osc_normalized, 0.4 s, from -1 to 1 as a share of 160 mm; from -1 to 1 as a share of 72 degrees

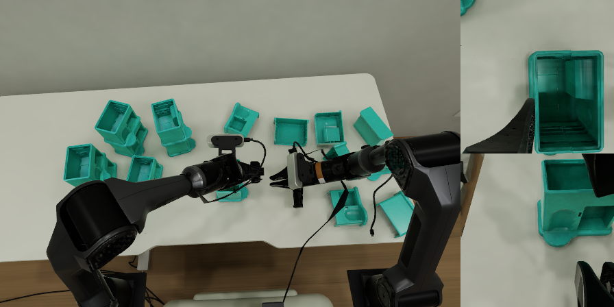R 276 -89 80, 1 85 -52, 100 -1 -1, 12. L 294 27 114, 33 -4 -94, -1 -100 4, 93. Camera 25 8 852, 40 3 -91, -1 -100 -4

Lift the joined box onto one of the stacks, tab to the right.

[0.001, 0.007, 0.001, 0.003, 0.003, -0.003, 0.76, 0.000, -0.001, 0.003, 0.004, -0.002, 0.000, -0.87]
